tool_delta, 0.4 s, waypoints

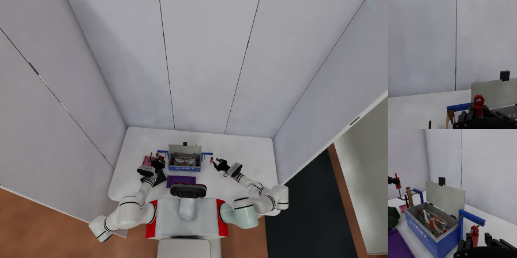R 164 1314 584, -64 34 69, 73 0 68, 28. L -195 1256 576, 24 34 91, 97 0 -25, 18. Camera 1447, 1 84 54, 100 -1 0

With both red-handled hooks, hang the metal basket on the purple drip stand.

R483501499500500500501 L500500500500500500482
